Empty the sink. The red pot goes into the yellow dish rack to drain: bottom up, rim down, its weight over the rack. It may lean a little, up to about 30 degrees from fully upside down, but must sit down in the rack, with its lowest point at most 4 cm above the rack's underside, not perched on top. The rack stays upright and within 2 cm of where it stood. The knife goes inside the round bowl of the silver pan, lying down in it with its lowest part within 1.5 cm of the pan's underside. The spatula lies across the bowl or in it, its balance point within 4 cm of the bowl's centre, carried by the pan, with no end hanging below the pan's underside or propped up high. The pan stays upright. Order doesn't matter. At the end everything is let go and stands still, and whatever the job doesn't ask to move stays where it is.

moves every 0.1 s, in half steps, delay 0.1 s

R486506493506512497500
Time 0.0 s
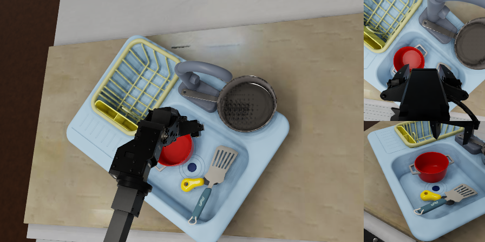C567 R450667289494598519400495492057

R475510487515526492500
R465512480520530492500
R467506481521528491500
R469506482521528491500
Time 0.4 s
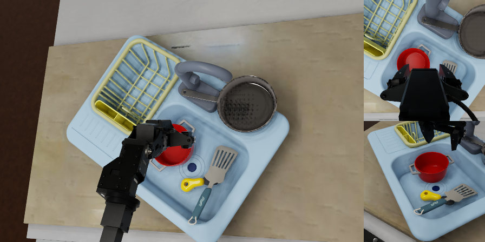C567 R446670286502596528401499512057

R466506482520528492500
R466508482520526492500
R466510482520526492500
R467512481520526492500
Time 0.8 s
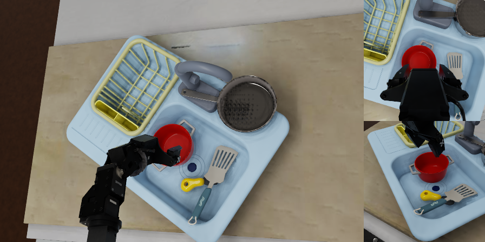C567 R440673283516592537406503535057

R467512481520524492500
R469518482517524493495
R473522483514520494495
R480522487510514494500
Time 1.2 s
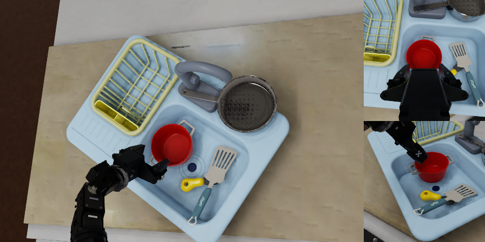C567 R433676279528584546415499553054

R488520489505510494500
R491520491503510495500
R495518493502510496500
R496516495502508496500
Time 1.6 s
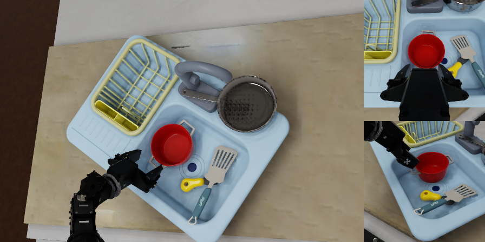C567 R430679278533581548420498560052

R497516496503508495500
R498516495502508496500
R498514495502508496500
R502510496502506496500
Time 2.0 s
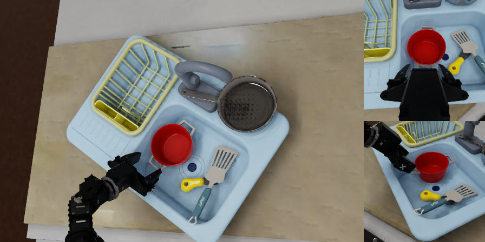C567 R429682277537580548423497564052

R501506498
R503504499
R505502498
R507502499
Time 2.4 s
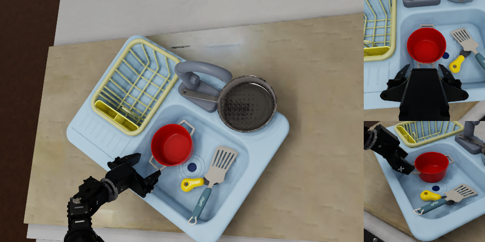C567 R428683276538579548424497565052

R505502498
R505502498
R504500500
R504500500
R504500500
R506500501
R504500500
R504500500
R504500500
R504500500
R504500500
R506500501
R504500502
hold
R504500500
R504500500
R504500500
R504500500
R504500500
R504500500
R504500500
R510510503
R512520506
R512520506
R508514506
R509514505
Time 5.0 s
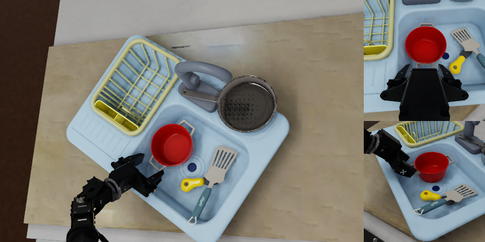C567 R429685277539578548423499564052

R509516505
R511518501
R510518503
R510514503
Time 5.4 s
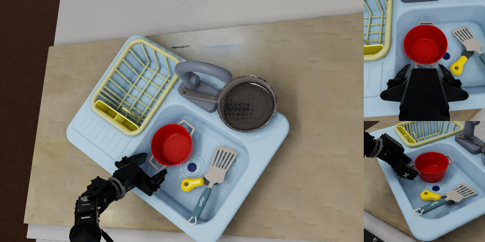C567 R430688277539578548423499564052

R508508502499502502460
R506504501499500502460
R506502501500502500462
R506502501500502500462
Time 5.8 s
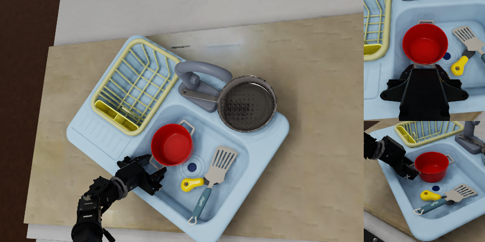C567 R430689278539578548423499564040

R504502500500502500462
R504502500
R506502501
R504502500
R504502500
R504502500
R506502501
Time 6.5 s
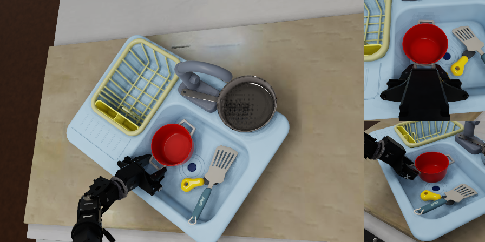C567 R430689278539578548423499564040

R506502501
R504502500
R505502498
R507504499
R504502500
R504502500
R507502499
R504502500
R504502500
R504502500
R504502502
R506502501
R504502500
R504504500
R506502501
R504502500
R504502500
R504502500
R504502500
R501452503501498494490
R500404504503492486490
R501382507509492487490
R497380510514488490490
R495408522509486482490
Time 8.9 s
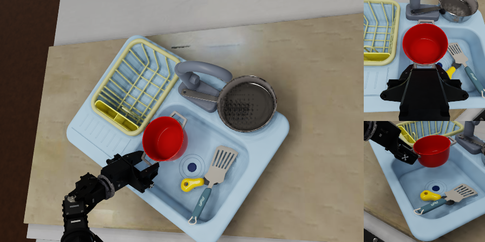C567 R431674278545573550420509559039

R492428541508484477490
R483454554505482473490
R480476560501482471490
R477488560499482468490
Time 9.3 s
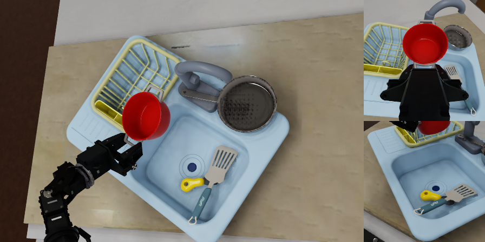C567 R429661286549563560415519549039

R479490561499484468490
R480488564501484469490
R482490565501482469490
R482490565500482470490
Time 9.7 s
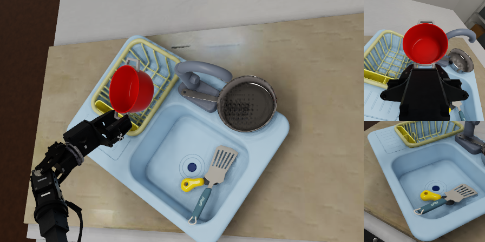C567 R424659297554551567416540537039

R485490564500484470490
R485488567501484471490
R488490566500482470490
R497496541473472448490
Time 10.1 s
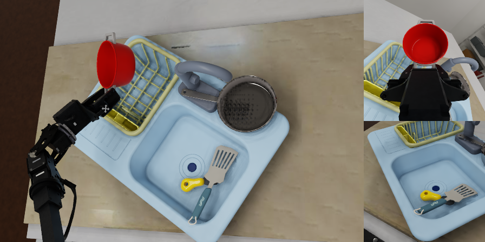C567 R419656309554539574423558526039

R507498517449466424490
R510496507444464421490
R509496505443464423490
R509494505443464423490
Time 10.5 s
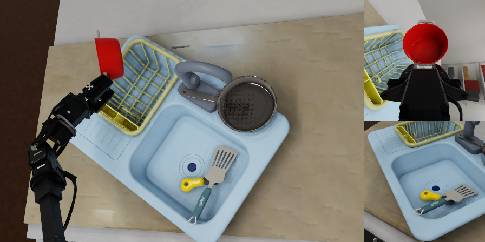C567 R418657313554536576467592480039

R511492506444466421490
R509492505444464421490
R509492505443464423490
R509492505444464421490
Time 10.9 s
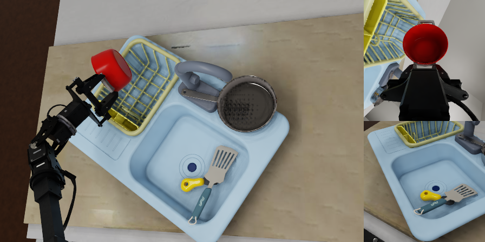C567 R417657313552537577536573441039

R509492505446466422490
R519506512471482440490
R526520520498496461490
R521524516500500478490
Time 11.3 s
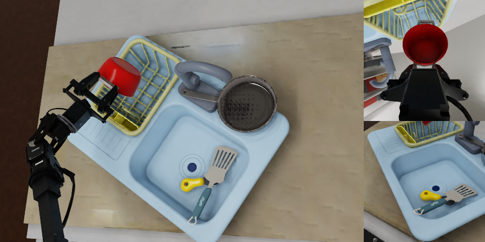C567 R418656315553531579575527439039

R519526515499502481490
R518520518503500477490
R520522517503502477490
R518516509501502485490
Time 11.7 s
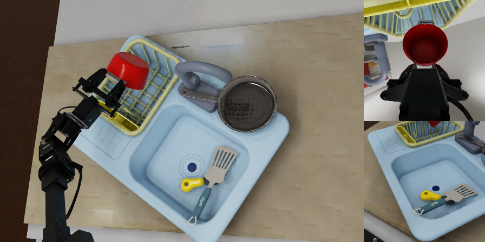C567 R419661318555522581580516442039

R513512509500502487490
R514508512502502488490
R516512513502502488490
R516510513503502486490
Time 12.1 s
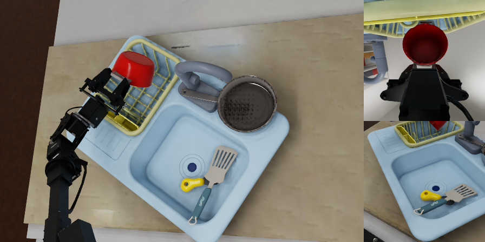C567 R420663320556516582582508443039

R516506513503502486490
R514508512502502488490
R512506506
R516498504
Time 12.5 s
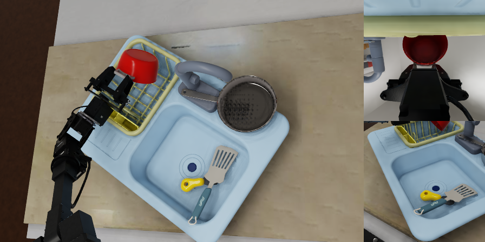C567 R420665321556511582583501444039

R514496503
R512496504
R512498504
R512496502
R512496504
R512498504
R512498502
R511498501
R512498504
R512496504
R512498504
R511496501
R512498502
R512498502
R512496504
R512496502
R512496504
R512494504
R512496502
R514498503
R512496504
R512496502
R512496502
R516512499502504501507
R517530498
R506542489493504505500
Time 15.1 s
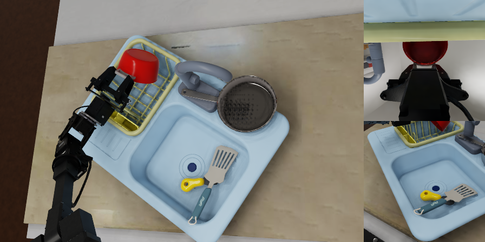C567 R420667321556510583583502444040

R494540486486504509500
R492526489489504508500
R489512490482502513500
R485506490472500519500
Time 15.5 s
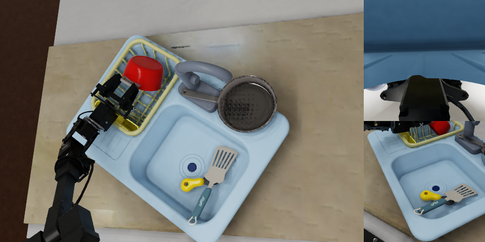C567 R420672319558517580581502441040

R493506492472500524500
R505506496475500523500
R509504500484502514500
R506504501485502515500
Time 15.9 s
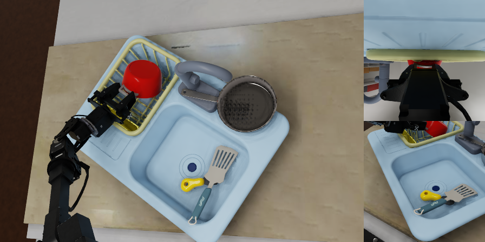C567 R417677316553541574582499442039

R505506498479504518500
R504502500485502515500
R506504501485502515500
R503506499478502520500
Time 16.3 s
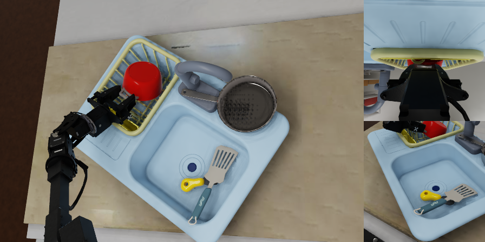C567 R417679315549555568582498442038

R506502501484504517500
R507492508498504508500
R508490506
R508492506
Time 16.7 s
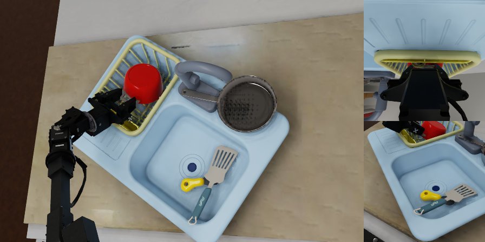C567 R416681314545565561581498442038

R508492506
R508492506
R509492505
R508490506
R508494506
R508492506
R508492506
R508490506
R508490506
R507494504
R506494505
R504492505
R507494504
R506492505
R505494503
R507494504
R507494504
R506494505
R505494503
R505494503
R507496504
R507494504
R507494504502502501515
R507492504504500502515
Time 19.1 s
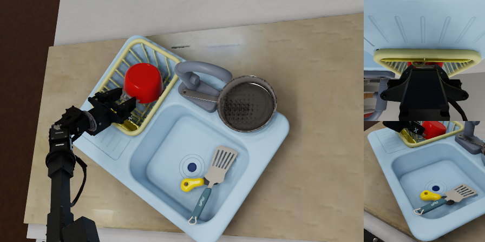C567 R416681314545565561581498442040

R504494505502500501509
R504494502
R505496503
R505494503
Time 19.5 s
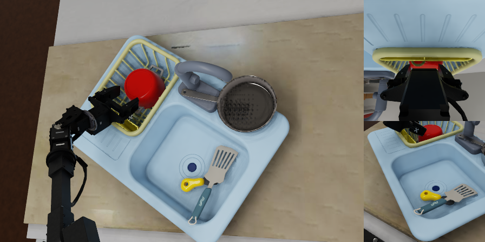C567 R417681315545565561581499442052

R505494503
R505460494495502506500
R506426485487502511500
R504422479485504519500
R506440476481504524500
R508472484486502513500
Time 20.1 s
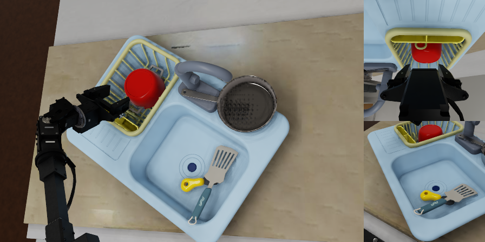C567 R415671311537576553582500443052

R510484498
R506492501
R505496498
R504496500
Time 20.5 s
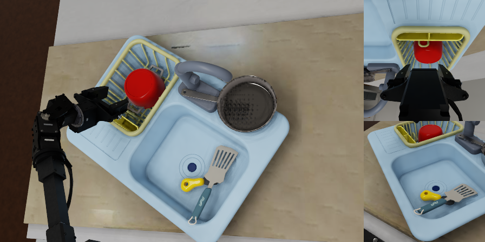C567 R416669310534579551582501443052

R506494501
R507494499
R506494501
R504496500
R505496498
R505494498
R506496501
R506494501
R507496499
R505496498
R507496499
R507494499
R505496498
R504494500
R505496498
R504494500
R504494500
R507494499
R507496499
R504496500
R504496500519540524500
R504496500536578548500
R507494499539586554500
R507494499539586554500
R505496498539586554500
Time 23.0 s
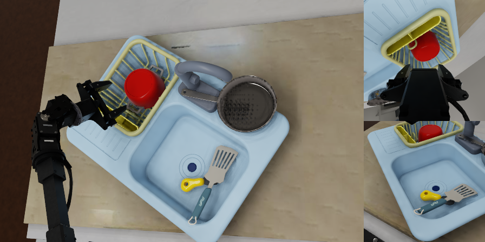C567 R416668310536578550536538415052

R504498500538584556500
R503500499538586556495
R504498497539586554495
R505498498539584554495
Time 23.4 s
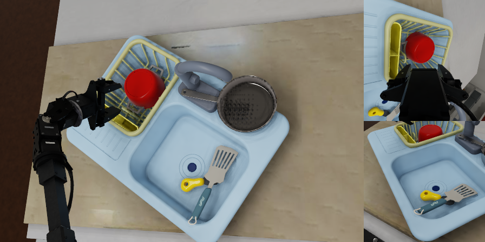C567 R417668310536579549460561432049

R502498501541584555500
R502496501540584553500
R501496498540586553500
R503498499540584553500
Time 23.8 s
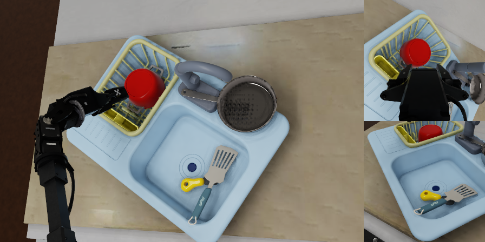C567 R418668310536579549410544495046

R500500500540584553500
R497500501538584553495
R499500502538584553495
R515506476519554533500
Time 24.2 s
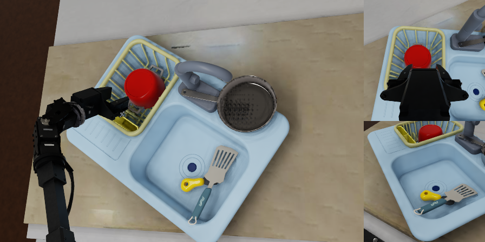C567 R417667309535579550420497560043

R532516451496526512500
R543522439489520508500
R535506455495518506500
R539504455495520506500
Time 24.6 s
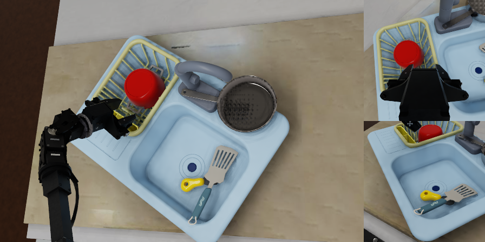C567 R421671302535583544434489574041

R543508444493524510500
R549510436488526510500
R548506439490526511500
R549508437490526511500
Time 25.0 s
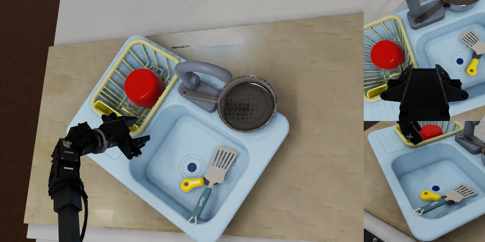C567 R428674291536587533446491583041

R547508436490526511500
R547516441490526511500
R544524442490526511500
R542528445491524509500
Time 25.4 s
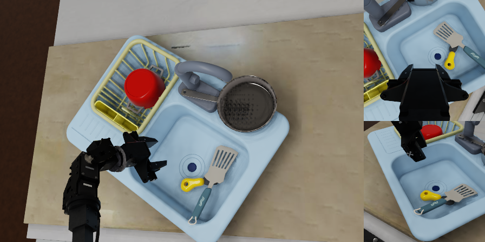C567 R437677279533592520460494592041

R530530459495518506500
R522532471495514504500
R515530481498510504500
R511524483498510504500
